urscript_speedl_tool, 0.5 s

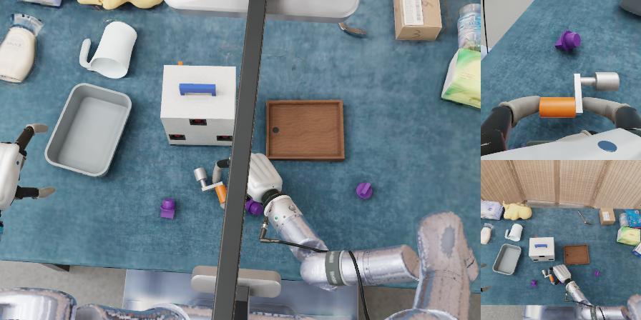R -39 1183 304, -66 71 -23, -33 0 94, 42, tips 2 97 118, -10 133 140, -17 88 82, -34 80 76, -54 84 76. L -340 993 312, 52 75 40, -7 -43 90, 94, tips -7 75 142, 4 159 146, 12 80 78, 30 77 73, 48 81 67. Camera 1221, 0 95 30, 100 0 0

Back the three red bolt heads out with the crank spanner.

speedl(in_tool([-0.008, 0.018, 0.026, -0.07, 0.01, 0.07]), a=5) # right
rq_move(255) # right
set_thumb([0.000, 0.000, 0.000]) # right
set_index([0.000, 0.000, 0.000]) # right
set_middle([0.000, 0.000, 0.000]) # right
set_ring([0.000, 0.000, 0.000]) # right
set_little([0.000, 0.000, 0.000]) # right
speedl(in_tool([0.000, 0.000, 0.000, 0.00, 0.00, 0.00]), a=5) # left
rq_move(0) # left
set_thumb([0.000, 0.000, 0.000]) # left
set_index([0.000, 0.000, 0.000]) # left
set_middle([0.000, 0.000, 0.000]) # left
set_ring([0.000, 0.000, 0.000]) # left
set_little([0.000, 0.000, 0.000]) # left
